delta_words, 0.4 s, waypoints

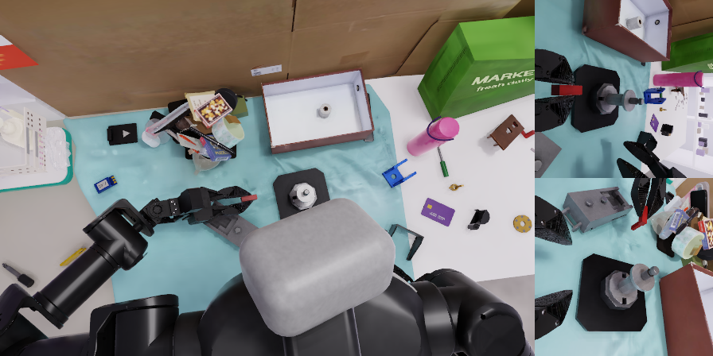R 130 1033 10, -56 68 47, 82 39 41, 58. L -52 1017 108, 85 49 19, 23 -2 -97, 13. Camera 1116, 0 99 16, 100 0 0

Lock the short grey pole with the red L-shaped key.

R right 0 tipaway 1 open 1 L right 92 down 10 away 5 tipaway 4 cw 1 tipright 14 close 13
